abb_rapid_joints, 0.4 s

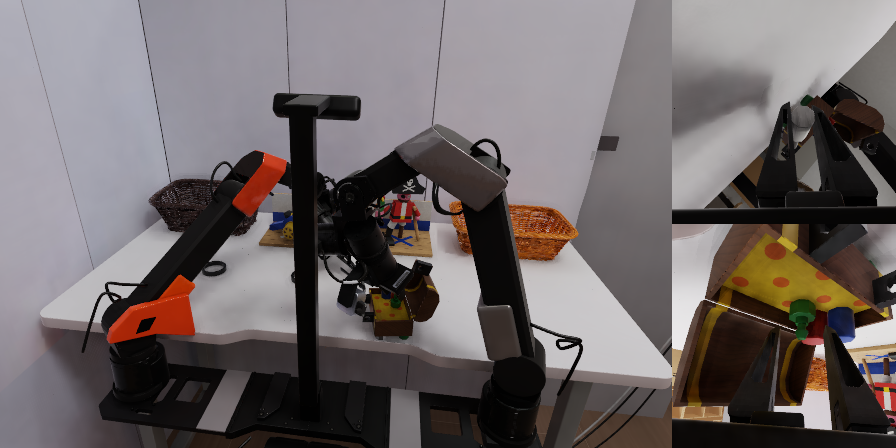R joints 74 108 -73 67 -30 -63, 146 -131 66, 41 -32 -86, 63 78 1, 31. L joints -36 141 -116 54 -52 -39, 297 -51 33, -41 -71 -58, 17 -68 71, 15. Camera -556 -117 520, 90 13 -41, 14 -99 1
T_ROB_R: MoveAbsJ [73.9,108.0,-72.6,67.0,-30.4,-63.4], vmax, fine, tool0;
T_ROB_R: g_MoveTo 31.4;
T_ROB_L: MoveAbsJ [-36.5,141.5,-116.3,53.8,-52.4,-39.0], vmax, fine, tool0;
T_ROB_L: g_MoveTo 14.5;

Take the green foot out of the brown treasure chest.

T_ROB_R: MoveAbsJ [73.4,108.1,-71.1,65.3,-30.5,-63.9], vmax, fine, tool0;
T_ROB_R: g_MoveTo 0.0;
T_ROB_L: g_MoveTo 0.0;
